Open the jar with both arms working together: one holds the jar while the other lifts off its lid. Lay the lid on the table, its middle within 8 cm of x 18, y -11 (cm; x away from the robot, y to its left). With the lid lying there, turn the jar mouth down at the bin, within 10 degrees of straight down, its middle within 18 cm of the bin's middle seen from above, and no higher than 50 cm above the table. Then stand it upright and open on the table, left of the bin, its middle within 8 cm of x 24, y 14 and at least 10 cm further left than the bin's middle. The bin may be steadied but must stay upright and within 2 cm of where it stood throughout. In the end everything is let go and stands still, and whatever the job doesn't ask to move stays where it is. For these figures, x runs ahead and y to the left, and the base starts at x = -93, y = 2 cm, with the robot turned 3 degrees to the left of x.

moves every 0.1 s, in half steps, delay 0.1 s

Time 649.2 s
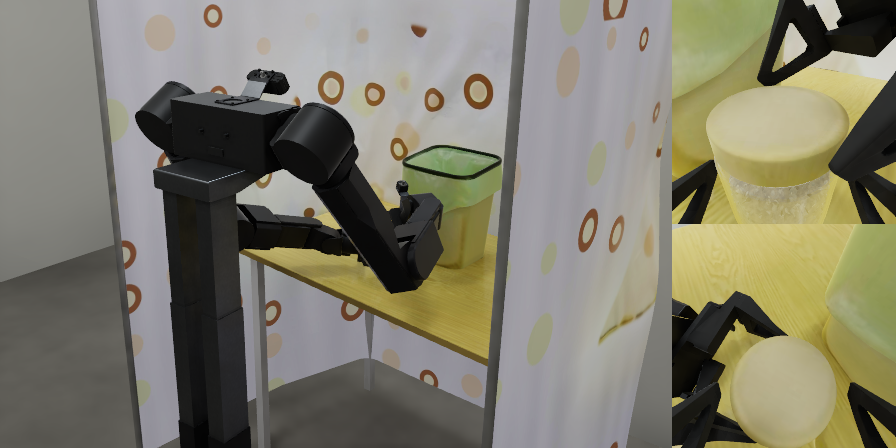C519 R543671735477567570595500532099e542647626 L542683735599509494494500400100e428652710

R498506507 L513502500
R497506510 L514502499
R498504507 L512500499
L504502499
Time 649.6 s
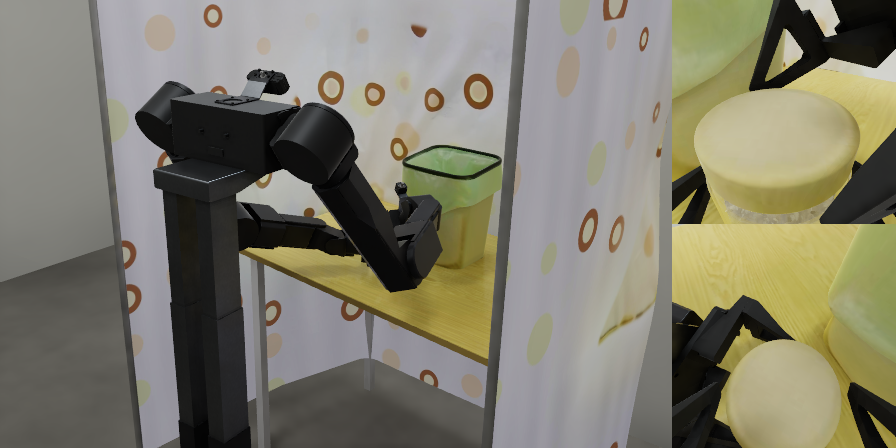C519 R542673737477567570595500532099e542647627 L544683735599509494494500400100e430651711

hold
hold
hold
hold
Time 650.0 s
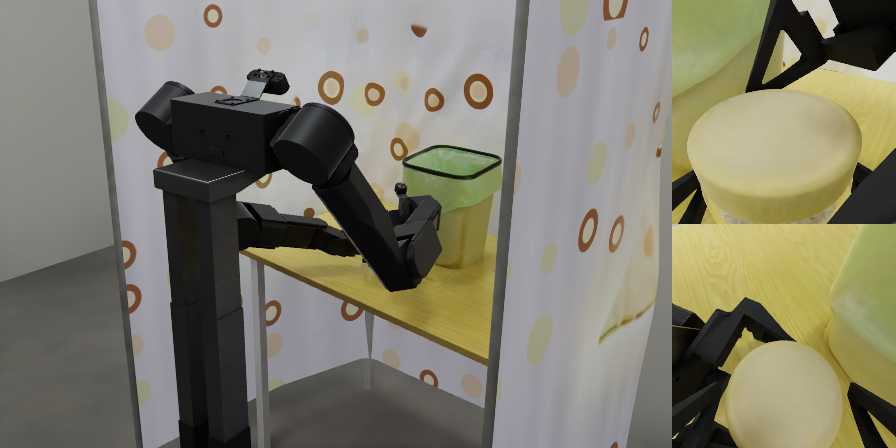C519 R542673737476567570595500532099e541647628 L545683735599509494494500400100e431651711

R501498502500500500460 L500500500500500500460
R500498500500500500460 L500500500500500500460
R500498500500500500460 L500500500498502501460
R500498500500500500460 L500500500498502501460
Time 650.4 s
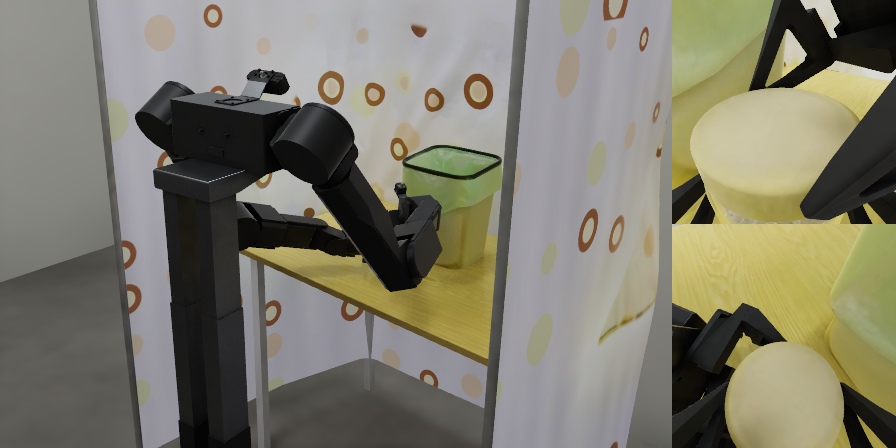C519 R542673737476567570595500533082e542647628 L545684735599509494494500400085e431651711

R500498500500500500460 L500498503500500500460
R500498500500500500460 L500498500
R500488500
R500480500
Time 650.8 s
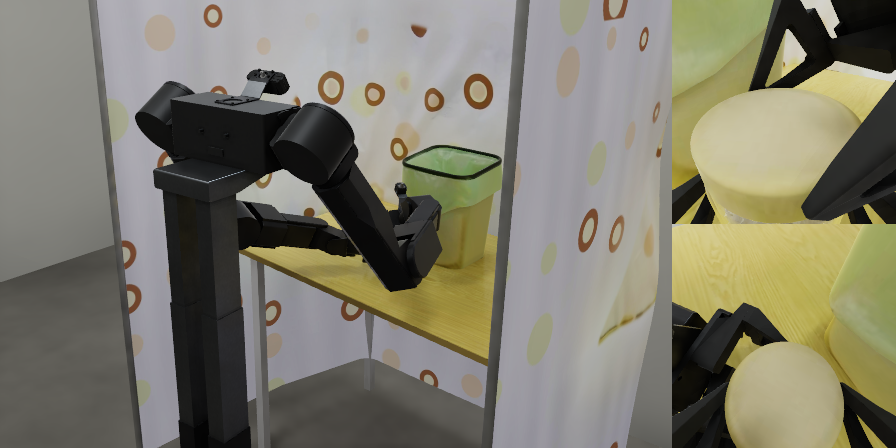C519 R542673737476567570595500532082e542647628 L545684735599509493493499400085e431651711

R503470500
R506464501
R505460504
R507462502506500501490
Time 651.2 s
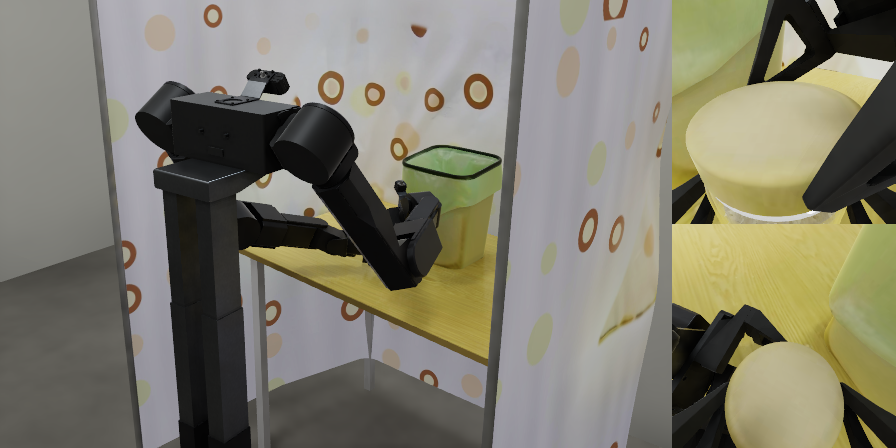C519 R542671737477569568595500532082e542647629 L545684735599509493493499400085e431651711

R508466501
R510470500
R513470500
R514468499
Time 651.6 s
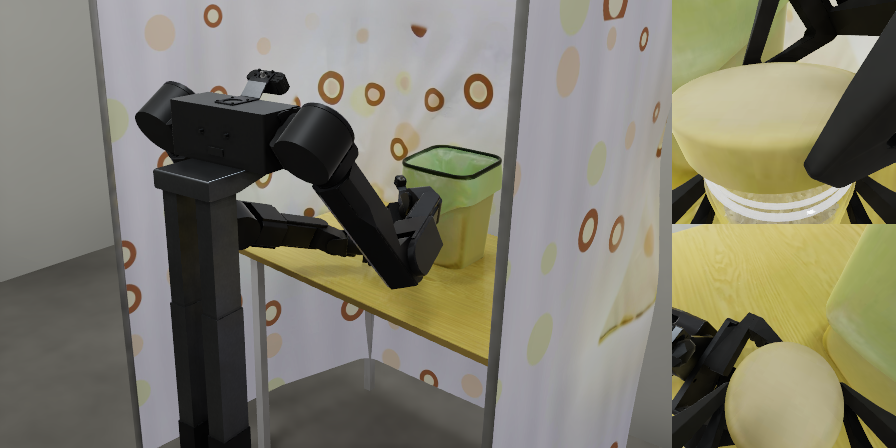C519 R542668737476569568594500533082e542646629 L545684735599509493493499400085e431651711

R514474499
R512480499
R510484497
R510486497
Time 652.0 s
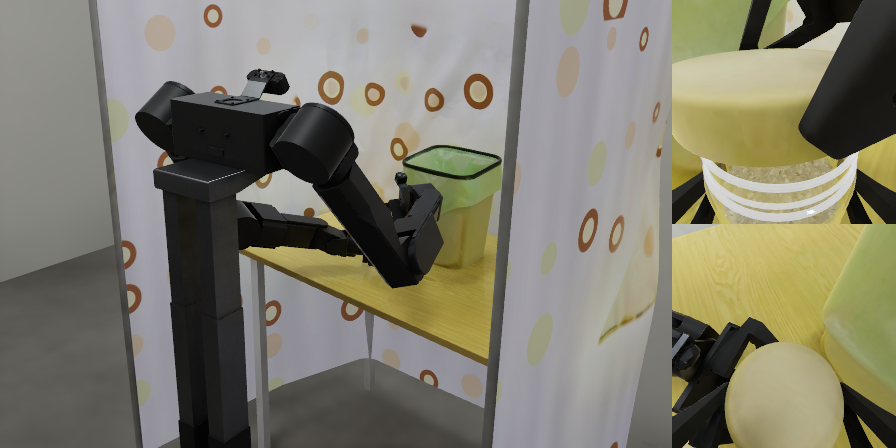C519 R542666738476569569594500533082e542646629 L545684735599509493493499400085e431651711

R510486497
R510486497
R508490497
R508494497
R506498498
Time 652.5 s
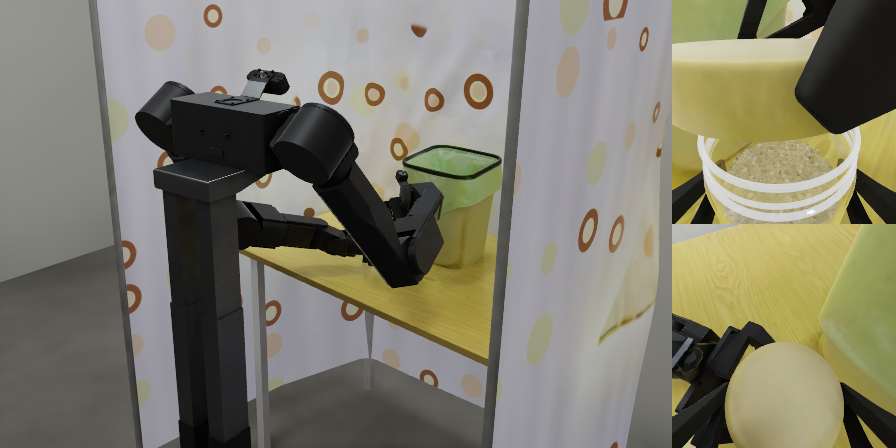C519 R542665738476567570594500533082e542646629 L545684735599509493493499400085e431651711

R506498498
R503498498
R502498499
hold
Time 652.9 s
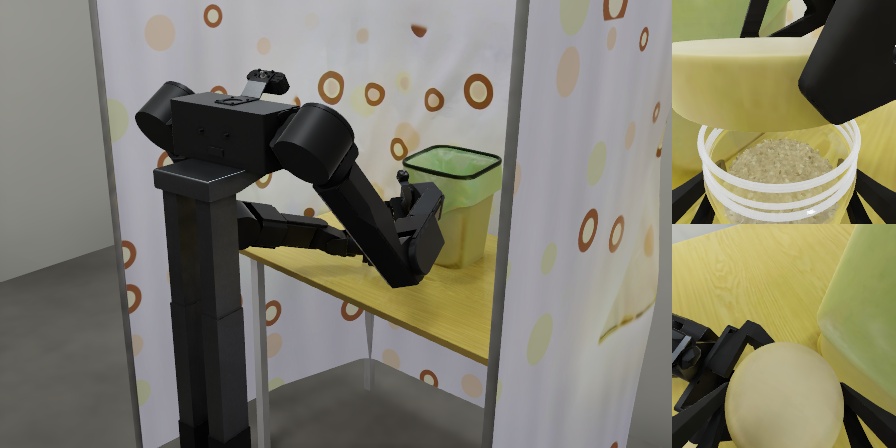C519 R543664737476567570595500532082e543646629 L545684735599509493493499400085e431651711

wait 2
R505498494
R509498486
R523500467500504500490
R531500454
R536506438499506498490
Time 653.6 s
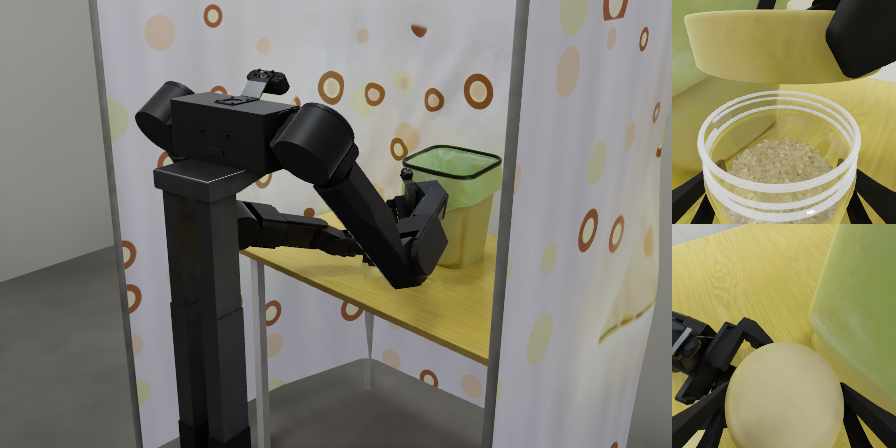C519 R546662734477566571595499532082e544646626 L545684735599509493493499400085e431651711

R539510433497506500490
R527506447
R525504453499504498490 L498488501
R522502453500504500490 L497478502
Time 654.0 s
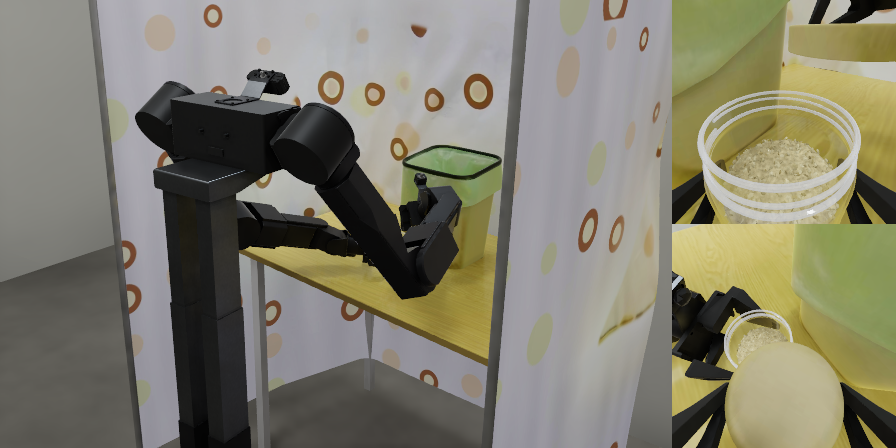C519 R554662724480567571596499528082e547647616 L545684735599509493493500400085e431651711

R516506458 L483452510
R514510469 L468428517
R502506486 L470440520502498493490
R495508494 L473434521504496492490
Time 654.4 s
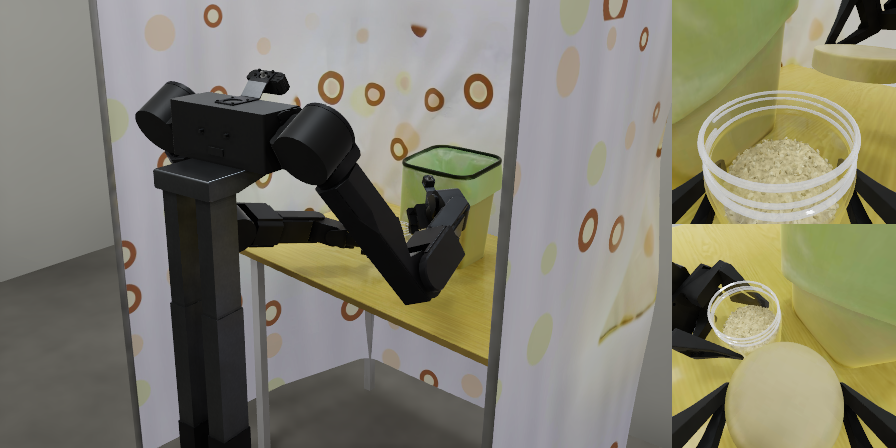C519 R558662717481567572596499527082e548647611 L543677735599511492493498400085e428652710

R494510495 L476424511501498494490
R494510495 L473410508504498492490
R494510495 L477404513506496491490
R494510495 L482402506503494490490
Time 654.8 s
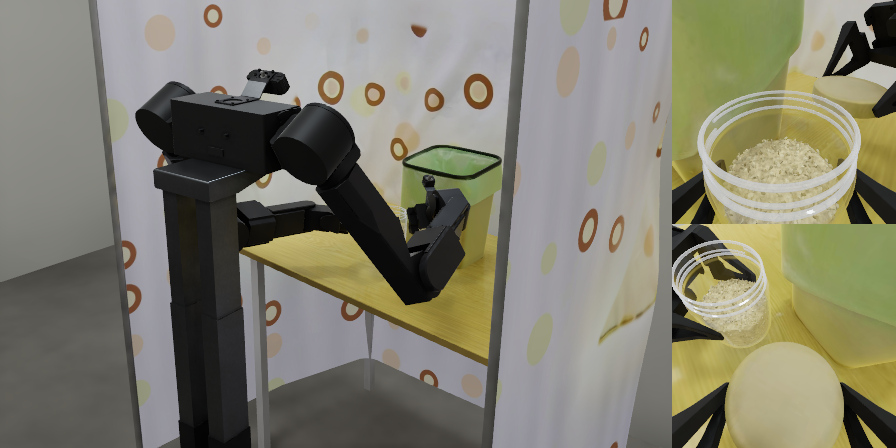C519 R558662717481567572596499527082e548647610 L539666737599511494494498400085e423655708

R495506496 L486404501504494492490
L486404495503496490490
L488400494503496490490
L491400494504496489490
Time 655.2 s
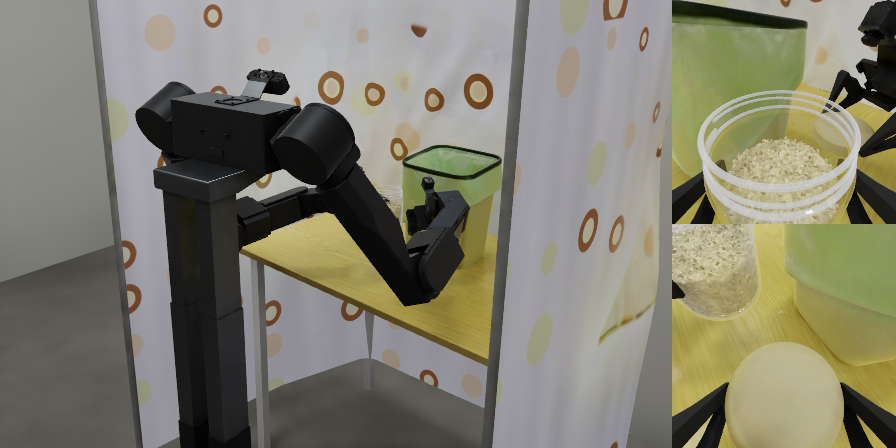C519 R558663717481567572596499527082e547647610 L536652738599511498498498400085e420656706

R501504502500502500490 L493398488503496488490
R504510505 L495400486502496489490
R504514505498504501490 L494400485502496489490
R507528510498506501490 L497400490503496490490
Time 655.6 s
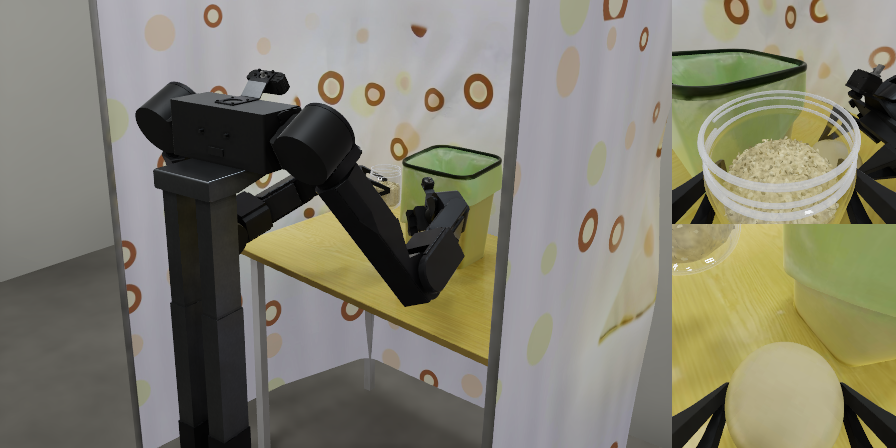C519 R558663717481567572596499526082e547647610 L535637737600508502502499400085e422657705

R511542514498508501490 L501398494504496489490
R508552517496508505490 L503396498504496489490
R504560522496510505490 L514388505505494486490
R507568525497512502490 L522388509505494486490
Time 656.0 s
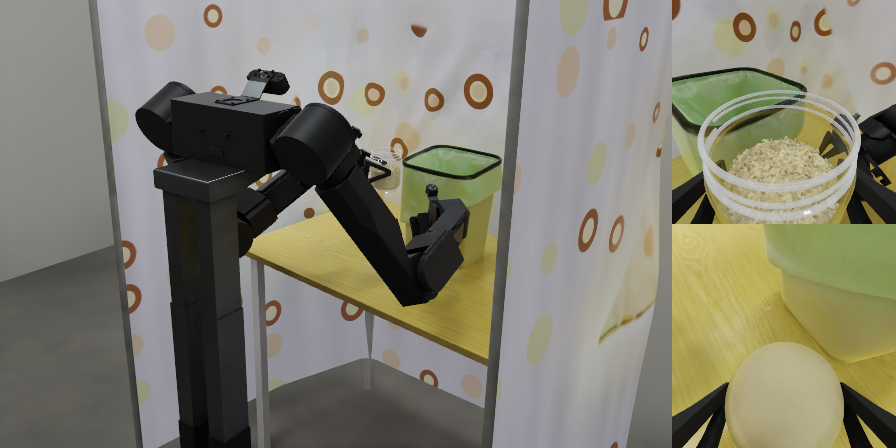C519 R562669719486566573598497521082e546648611 L536624737600507506506498400085e426656704

R505570526498510504490 L526400511504494489490e543470530
R499570521496506505490 L533410517504492489490e542464536
R496566518495504504490 L542422519506492491490
R497560520497504502490 L549432521504492492490
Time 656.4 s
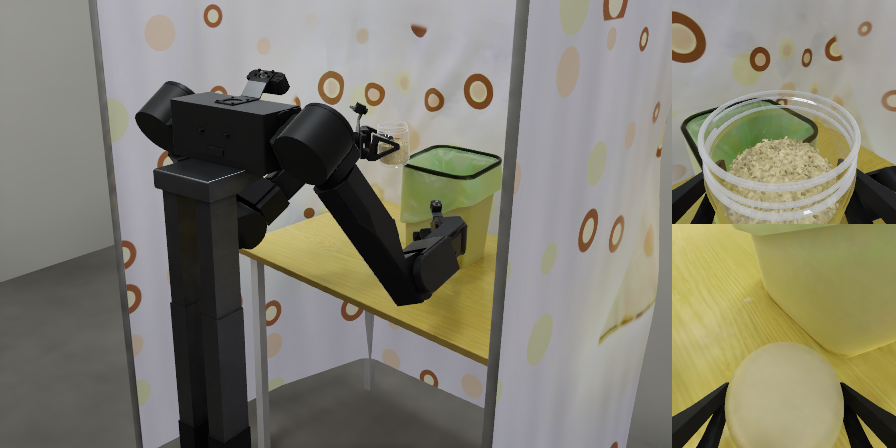C519 R565682722491566575599498513082e545649613 L541608741599502513513499401085e434651709

R495552519 L559450525502494493490
R492546516 L564460532502492493490e545450536
R494542515 L566468538500492497490e540446540
R492530513 L567474535504492499490
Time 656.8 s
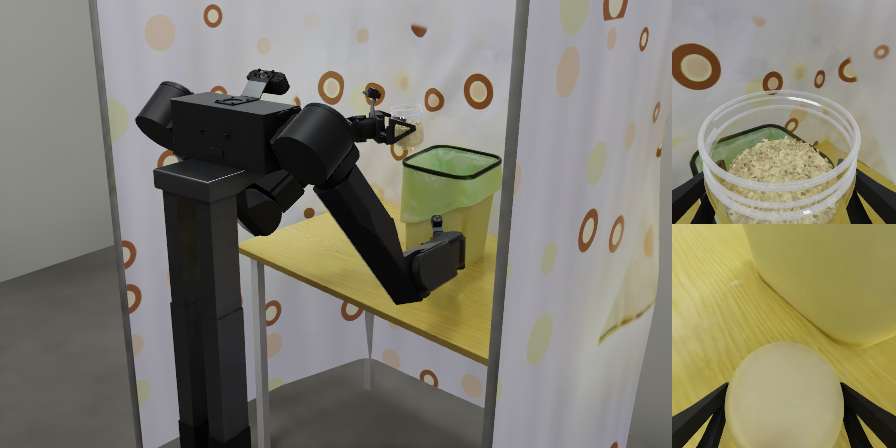C519 R566692723493566575599499511082e544649615 L551599747598496519519498402085e444644714

R490520513 L565474539503490498490
R489510516 L562480528500494497490
R489506516 L545486519e523454527
R489500516 L535488519500496500490e513456530
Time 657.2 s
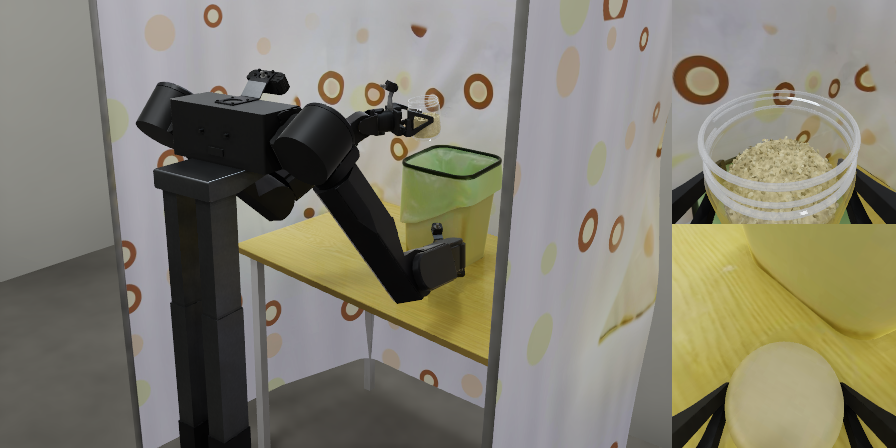C519 R566696722492567574599500511082e544648616 L562595753597493525525498403085e452635718

R491496514 L530488517
R491496514 L523486527503496500490
R491496514 L519486525503496498490
R491496514 L517488520
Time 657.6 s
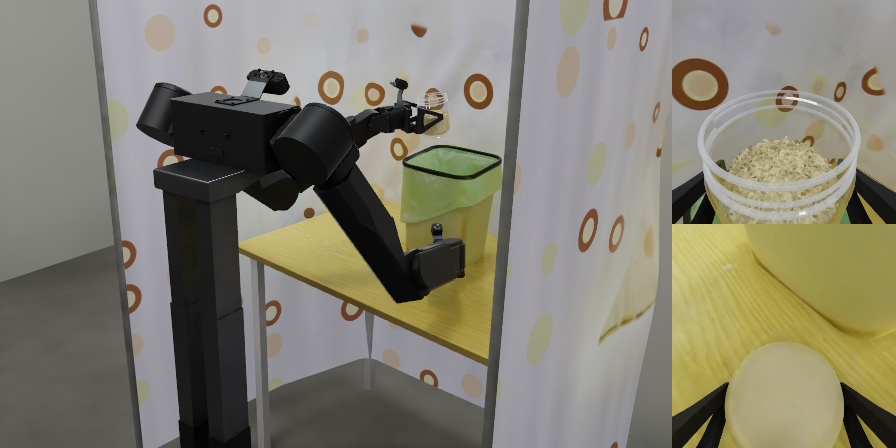C519 R566697723492567574599500511082e544648617 L568594756596493527527499404085e455629721

R491496512 L517488510502496499490e506470518
R495498506 L512486503e502474519
L510484500
L505484516
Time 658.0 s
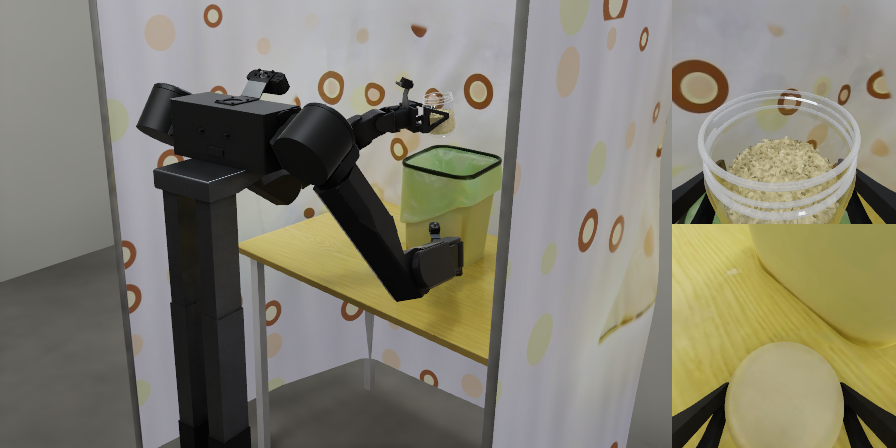C519 R565696724492567574599499512082e544648618 L572593756596492528528499404085e456626723

R501496502 L507486522
R501496502 L506486518502498499490
L503486510
L499488508e495484514
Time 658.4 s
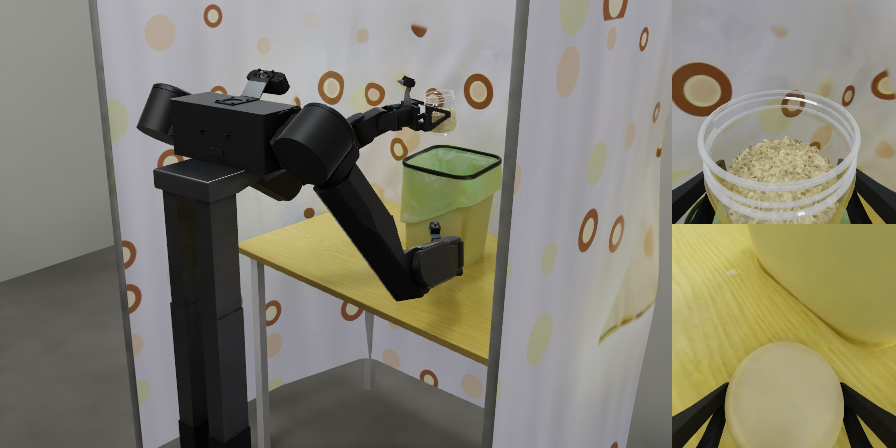C519 R565696724492567574599499512082e544648618 L573593759595493529529499404085e457624724

L499488506e495484514
L498486507
L492488513
L494492512
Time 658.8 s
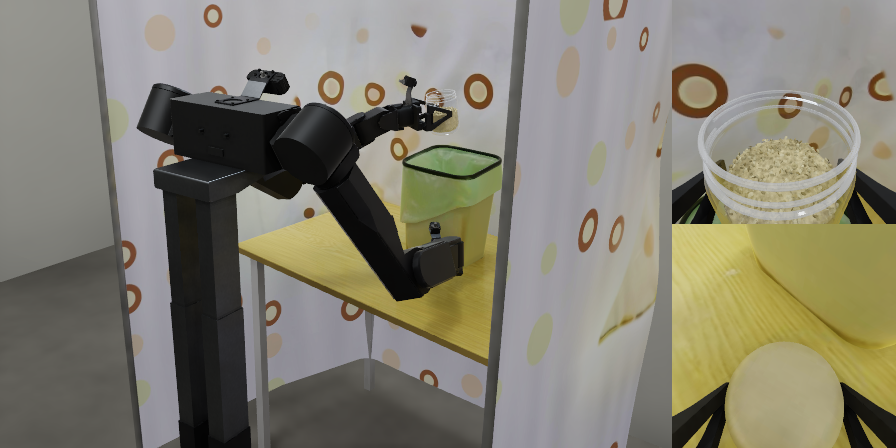C519 R565696724492567574599499512082e544648618 L573592758596492529529499404085e457623725

L496494505
L498496501
L500496500
L500496500
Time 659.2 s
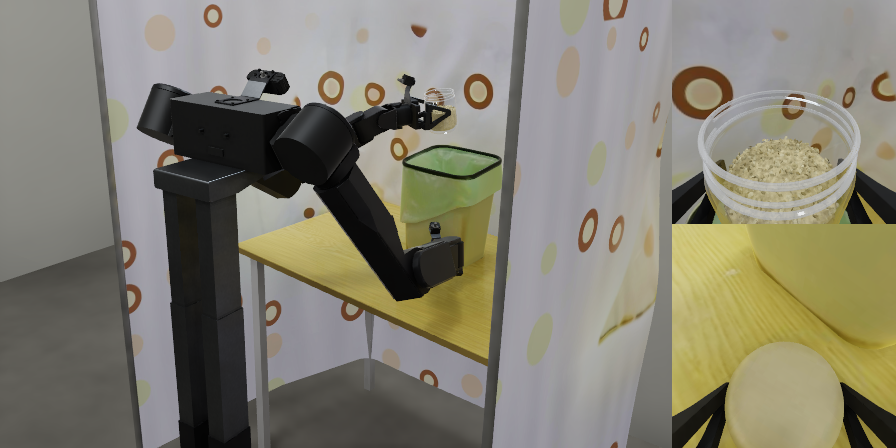C519 R565696724492567574599499512082e544648618 L573591759595492529529500404085e457622726

L502496499
hold
hold
hold
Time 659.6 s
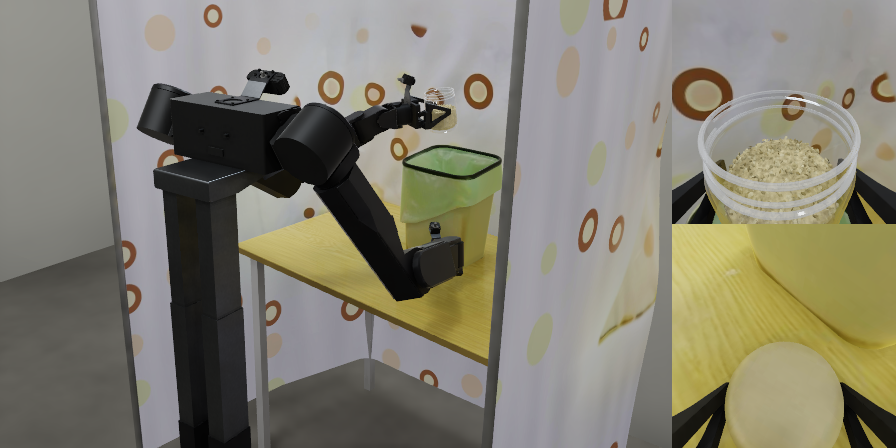C519 R565696724492567574599499512082e544648618 L573591759595492529529500404085e457622726

R499498498500502500519
R500498500500502500519
R497498500500500500518
hold
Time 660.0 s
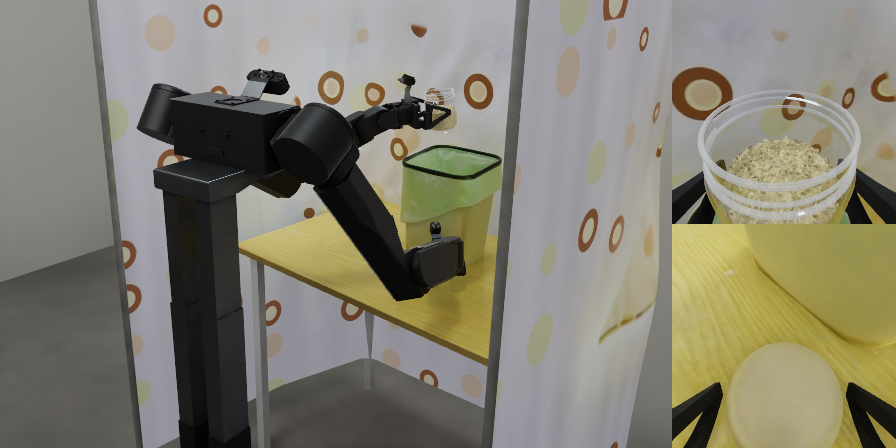C519 R565696724492567574599499511098e544648618 L573591759595492529529500404085e457622726

hold
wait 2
R499488496 L500498500515498504490
R501476492 L500498500530496510490
R501460482 L498500501553494517490
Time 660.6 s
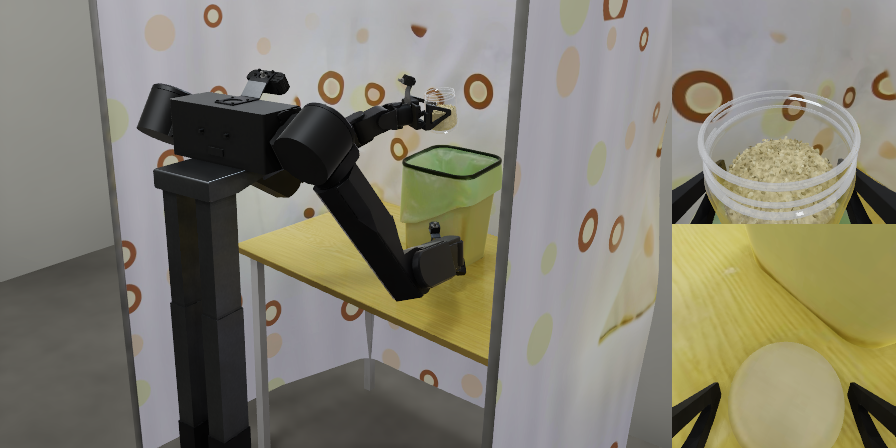C519 R565696724492568573599499512099e544648618 L573591759595491529530506405085e456621727

R510450470 L498494501569494521490
R516442455 L499496498577494525490
R527438442 L500494497583494527490
R527448449 L501496494563496520490
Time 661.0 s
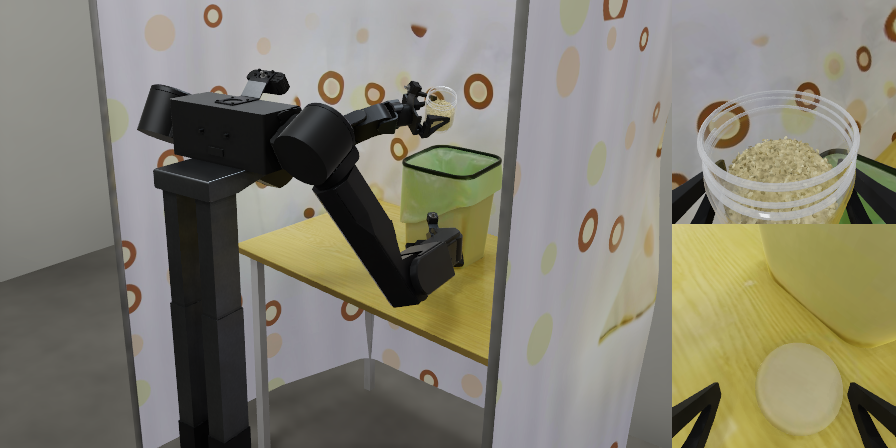C519 R563687720491568573599501512099e543650613 L573592760595492530530555422085e453614733

R520442460 L501494494560496520490
R512434466 L502494493570494520490
R517432470 L501490492564496519490
R519442476 L500490493555496516490
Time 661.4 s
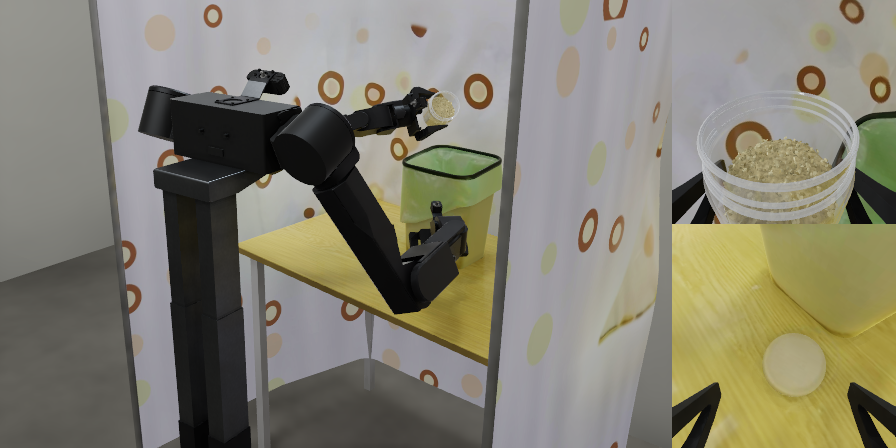C519 R564677714491568573599500512099e543651607 L573592761595493530521588457085e450606738

R517452480 L500492493551498514490
R512460483 L500492490541498511490
R514466485 L500490490534498509490
R516472485 L502488489528500507490
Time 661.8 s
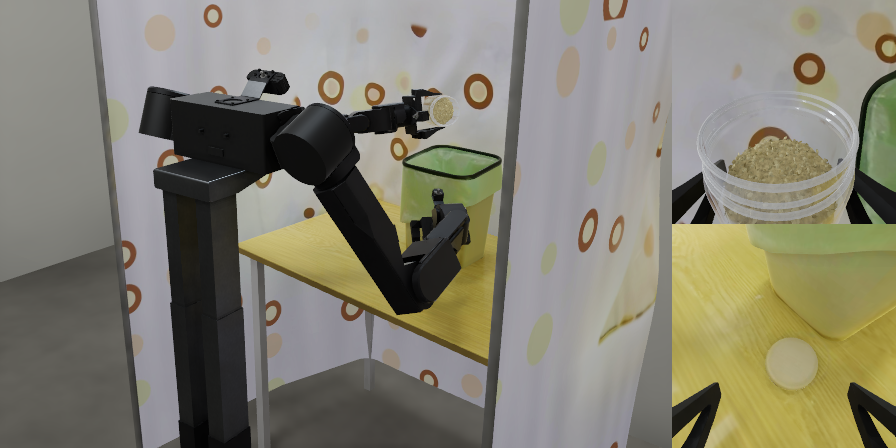C519 R564669712491567573599500512099e544650605 L573593761595493531511599488085e450600741

R518476487 L502486489524500505490
R519482488 L500486490516500501490
R517480490 L500488490529500505490
R516478488 L500490490548498514490
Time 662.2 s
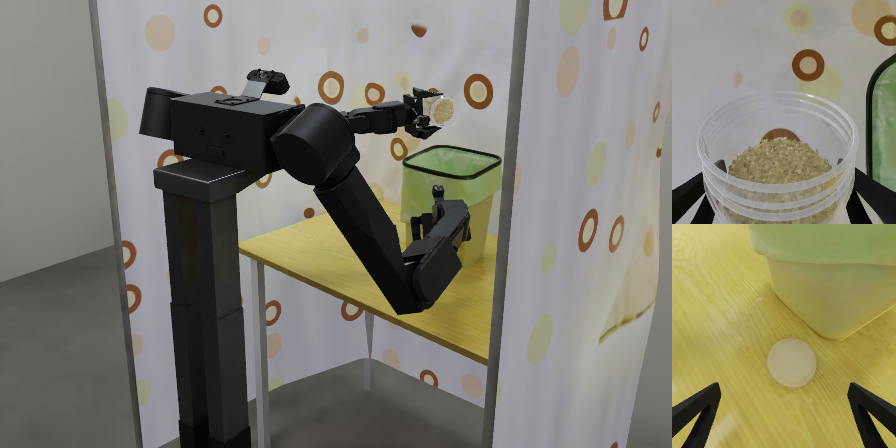C519 R564667711491567573599500512099e544650604 L573592761595493531506600504085e450596742

R516474488 L501488492555496516490
R517474490 L500484490550498513490
R518480491 L502490486567498519490
R518486491 L502494489592494528490
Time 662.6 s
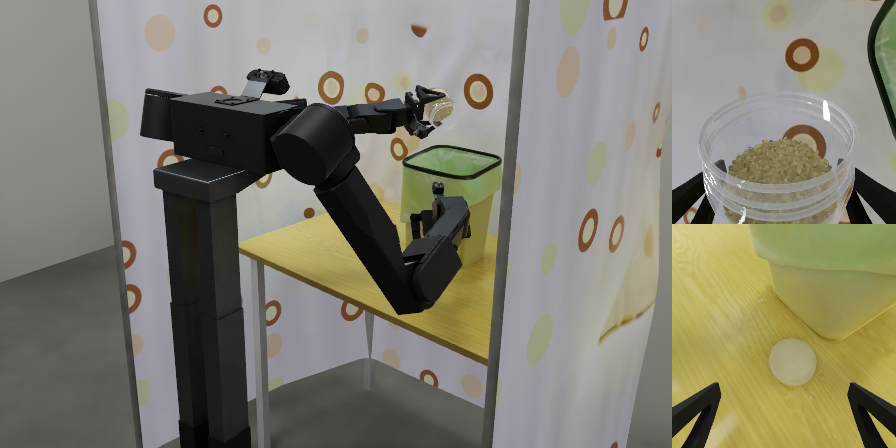C519 R564665711491568573599500512099e544650604 L573592761595492531494591541085e450589743

R518486491 L502492489599494531490
R518488491 L500488487600494530490
R517486492 L502494486588496526490
R517488492 L504498485575498523490
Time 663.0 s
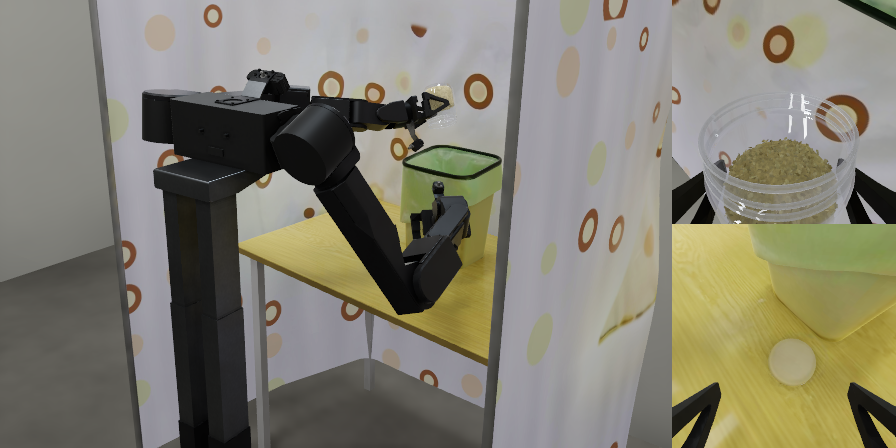C519 R564664711491568573599500512099e544650604 L572590762595492531474540588085e452576743

R514490495 L505498484556498518490
R507492500 L506496478542500513490
R503494500 L510494470522504506490
R503494500 L513496468507506502490
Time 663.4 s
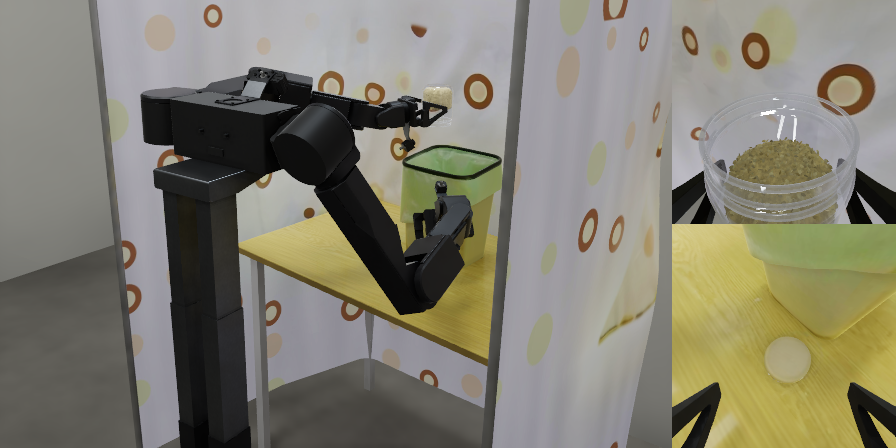C519 R566664710492567573599500512099e545649603 L571591764594492533467503594085e453568741

R503496500 L514498469502506499490
R503496500 L513496470502506499490
L513496470502506499490
L514496472502506499490
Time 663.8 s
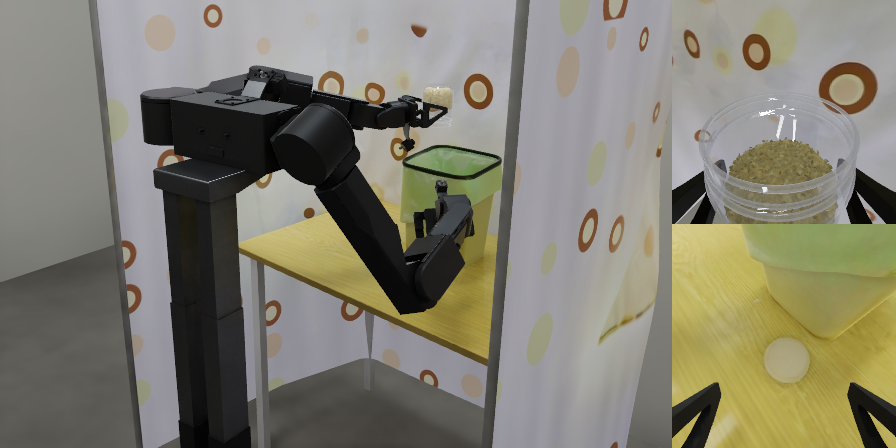C519 R566663710492567574599499511099e545649603 L571591763594492533467501595085e454567741

L512496476
L505496486
hold
hold
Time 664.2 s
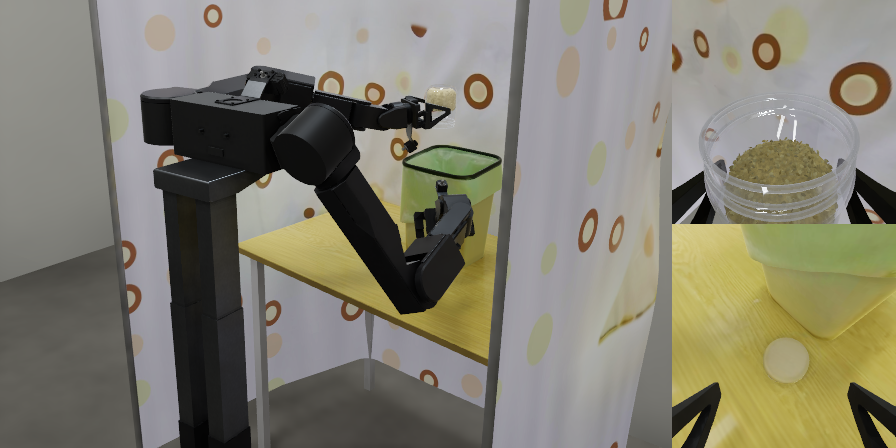C519 R566663710492567574599499511099e545649603 L573590760595492530470501595085e455567741

hold
L498498504
L498498504
L498498504
hold
L500498503484502495490
L501498502466502488490
L499500508441502482490
L496512511424504480490
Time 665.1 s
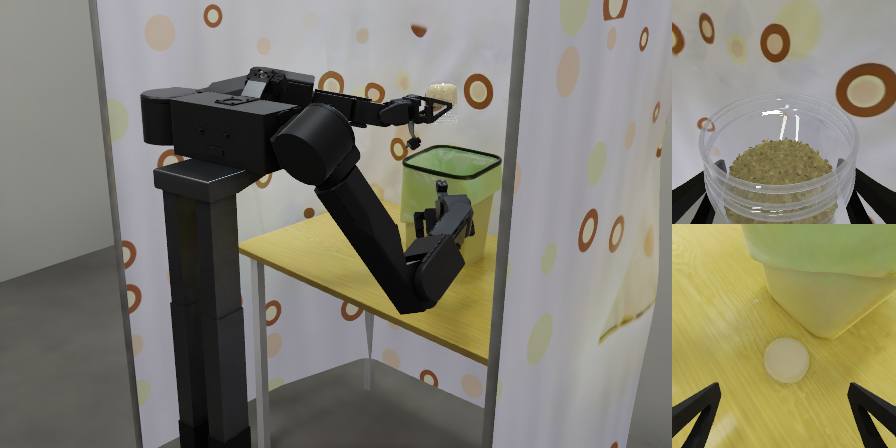C519 R566663710492567574599499511099e545649603 L574587758595490528474517595085e454569741

L491516522411504475490
L489508528403502471490
L490504530400502470490
L491504524399504469490
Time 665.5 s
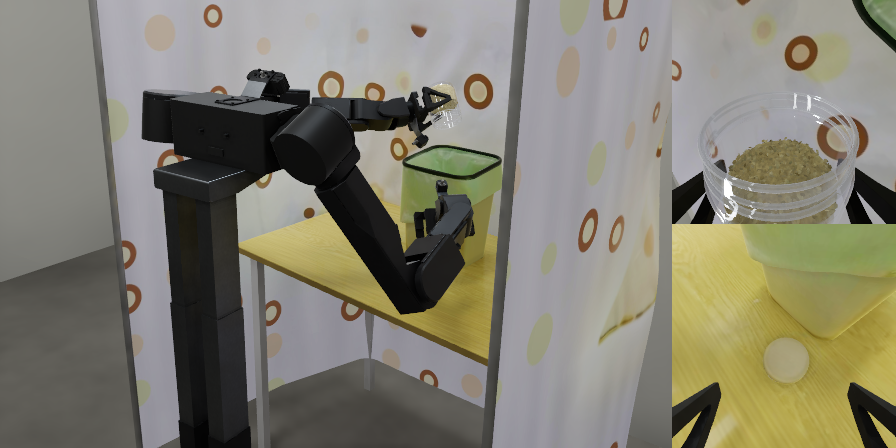C519 R566663710492567574599499511099e545649603 L574589757596492528488575565085e451581743

L493506520399504469490
L495508514400506470490
L504506502404508470490
L506504498407508470490e513578470
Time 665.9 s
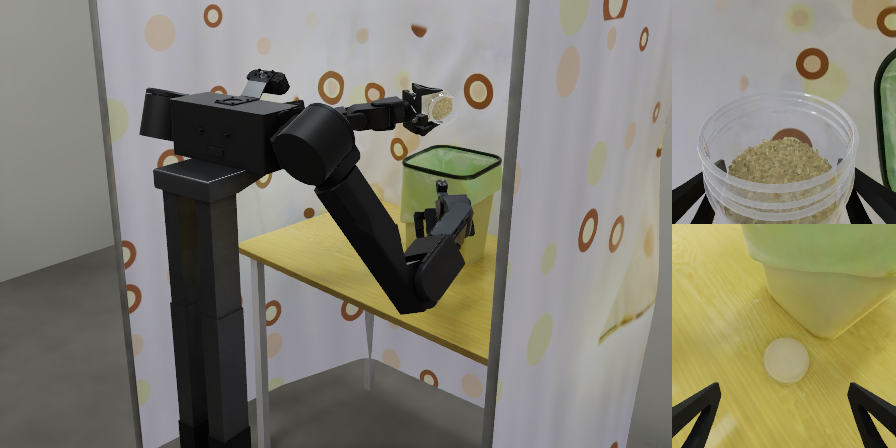C519 R566663710492567574599499511099e545649603 L572589760595492530509600500085e449596742

L504506499415506474490e514572469
L501510502421506475490
L501510502434506480490
L502508503444504482490
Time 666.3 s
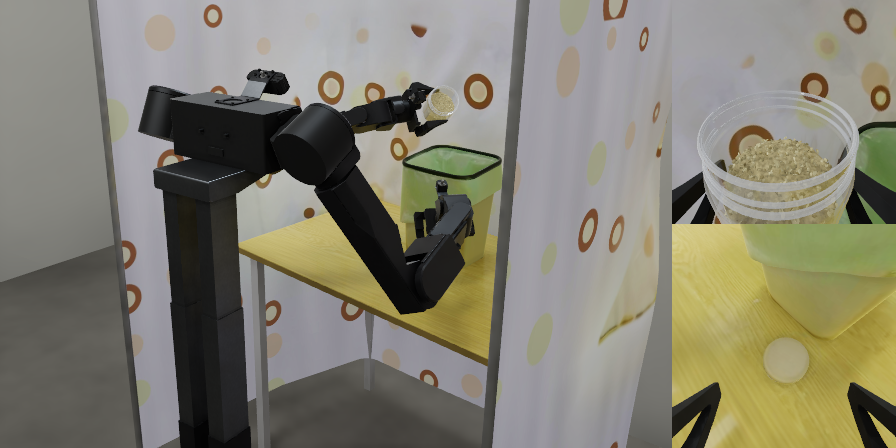C519 R566663710492567574599499511099e545649603 L572589760595491529524580446085e450608737

L483512510456500488490
L463518518468498494490
L441518522470498493490
L427510533468496491490
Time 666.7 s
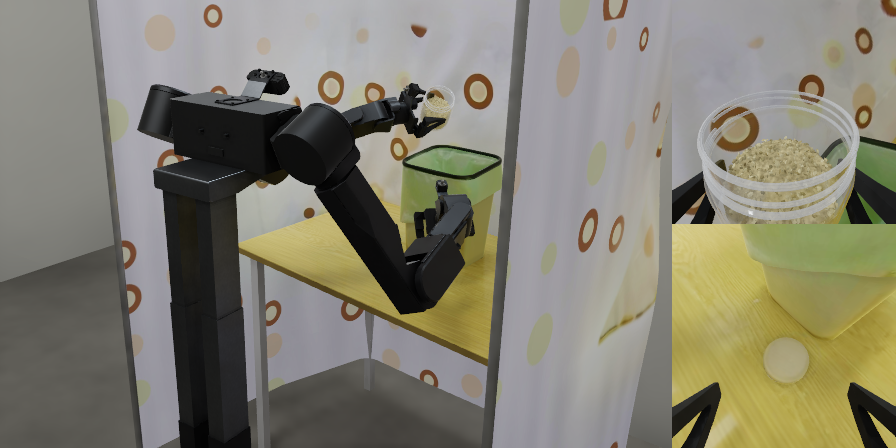C519 R566663710492567574599499511099e545649603 L569592761595494531529560425085e449615735

L441504527478496491490
L444504522478496491490
L439508519470498490490
L444506519478498491490
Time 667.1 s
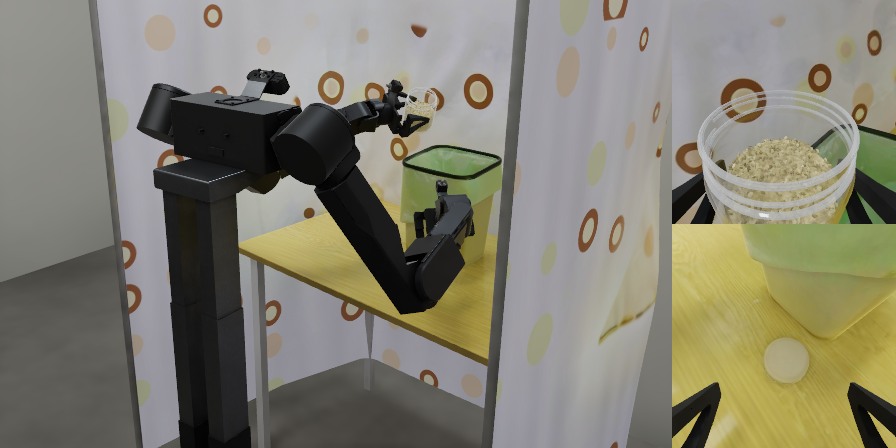C519 R566663710492567574599499511099e545649603 L558593766594496535533544417085e441621735

L439512529478494491490
L437514525472496489490
L446510518478496491490
L444524525480494493490
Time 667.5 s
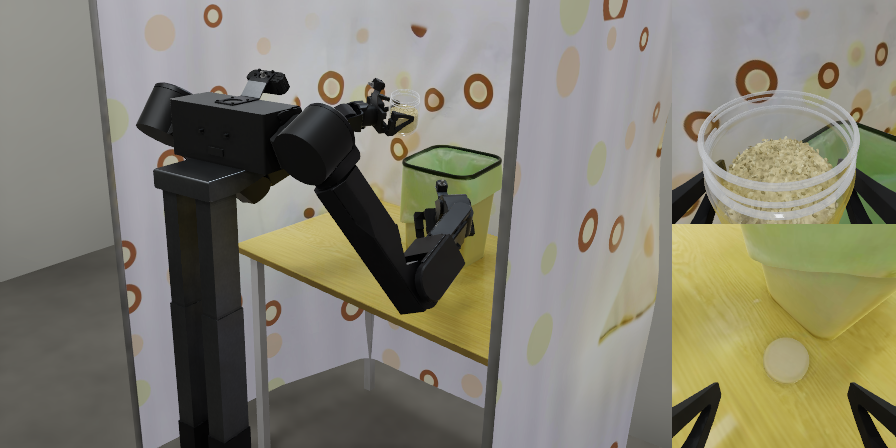C519 R566663710492567574599499511099e545649603 L548596771592498538537528412085e434628733

L443530523474494489490
L444530522478494491490
L448548521481494494490
L453554518481492494490
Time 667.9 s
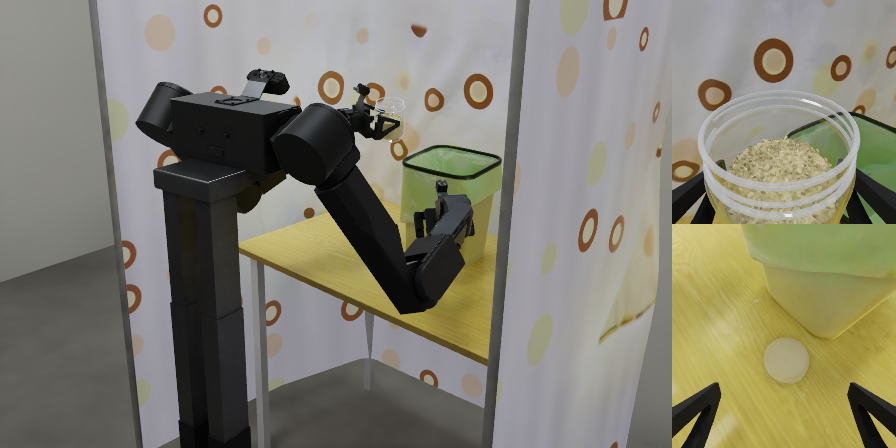C519 R566663710492567574599499511099e545649603 L539602775591500542542514410085e428634731

L452558516480492493490
L464570512485494496490
L473572511490492497490
L479576508490492500490e485532466
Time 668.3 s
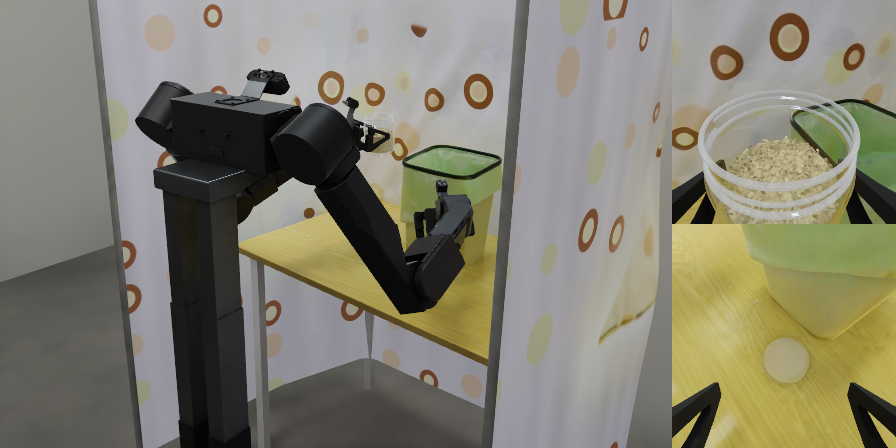C519 R566663710492567574599499511099e545649603 L532613778589501546546503411085e423640726

L484588509492492503490
L492594506492494503490
L503594498491496504490
L504594495492494503490
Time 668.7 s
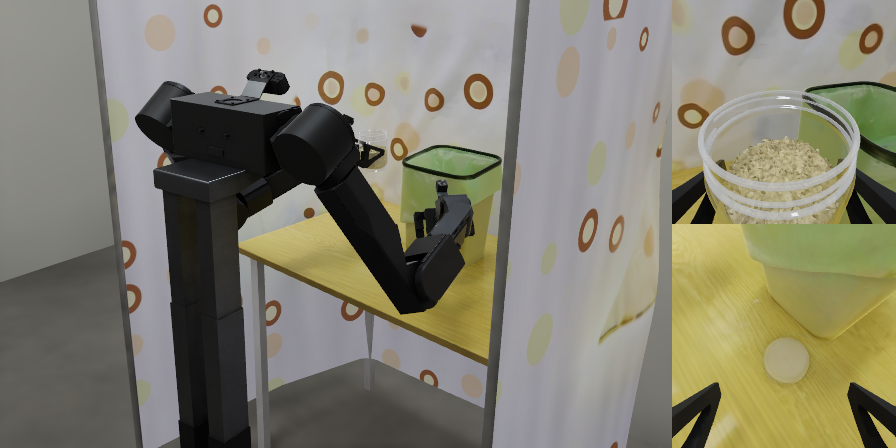C519 R566663710492567574599499511099e545649603 L529626780586503551551501414085e420645722

L505596494494494505490
L506600491492496506490
L504600492494496505490
L502598493494496505490
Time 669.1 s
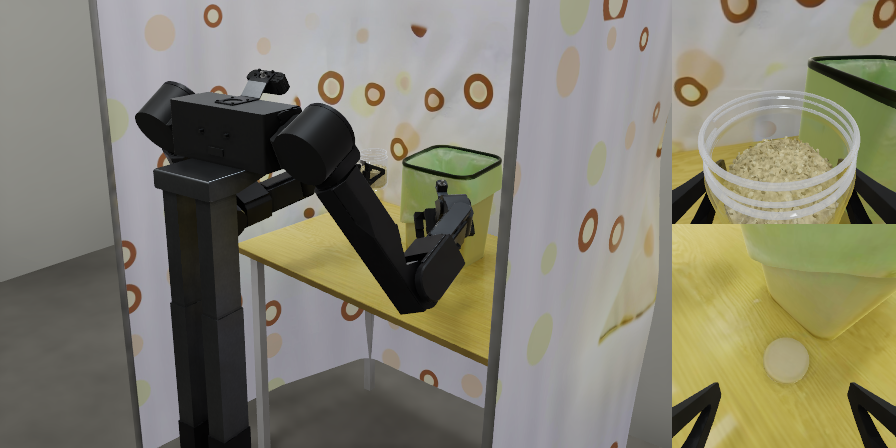C519 R566663710492567574599499511099e545649603 L529640780584504554554501416085e421648718

L503600490492496506490
L501600492494498505490
L503598490494498502490
L501588492494498505490
